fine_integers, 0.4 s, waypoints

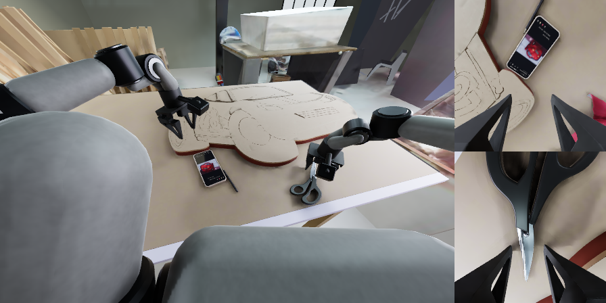R 398 -259 11, 0 1 -100, 44 90 1, 47. L 442 199 148, -9 -18 -98, -88 47 0, 59. Base. Camera 67 61 442, 69 1 -72, 2 -100 1
39766,-25876,1124,-7089,-30597,-185,4678,44162,19873,14827,15190,-25418,1627,5864,0,0,0

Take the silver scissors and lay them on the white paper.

39874,-25737,1073,-7149,-30621,-263,4810,44141,19862,14811,15174,-25407,1611,5956,0,0,-2
